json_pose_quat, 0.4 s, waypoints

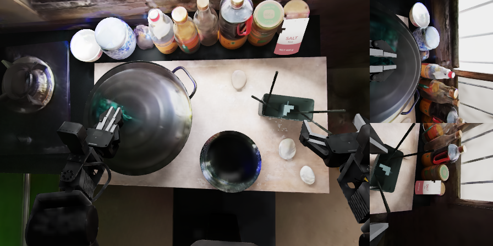R 328 -236 246, 78 10 -62, 13 -99 -1, 107. L 336 298 227, 81 -14 -57, -15 -99 3, 15. Camera 280 12 871, 5 14 -99, 1 -99 -14
{"right": {"position": [0.328, -0.236, 0.246], "rotation": [0.031, -0.898, -0.056, -0.434], "gripper": 0.107}, "left": {"position": [0.336, 0.298, 0.227], "rotation": [0.050, 0.885, -0.061, 0.459], "gripper": 0.015}}

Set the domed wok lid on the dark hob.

{"right": {"position": [0.274, -0.246, 0.227], "rotation": [0.023, -0.919, -0.057, -0.390]}, "left": {"position": [0.356, 0.347, 0.272], "rotation": [0.019, 0.880, -0.032, 0.474], "gripper": 0.000}}
